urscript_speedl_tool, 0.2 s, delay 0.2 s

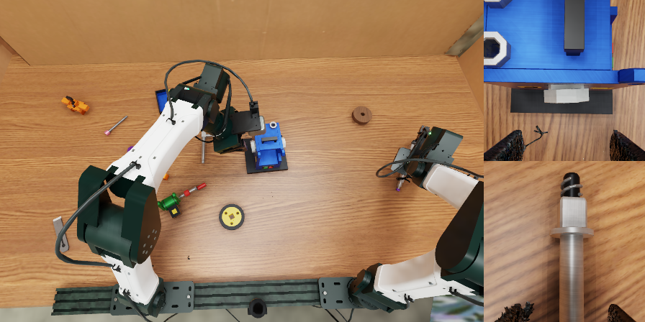R 491 737 290, 38 81 44, 88 -16 -45, 38. L 4 652 314, 50 86 6, 11 0 -99, 43. Camera 785, 1 93 37, 100 -1 0

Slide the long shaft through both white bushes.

speedl(in_tool([0.003, 0.002, 0.036, 0.00, 0.02, 0.00]), a=5) # right
rq_move(146) # right
speedl(in_tool([0.000, 0.000, 0.000, 0.00, 0.00, 0.00]), a=5) # left
rq_move(130) # left
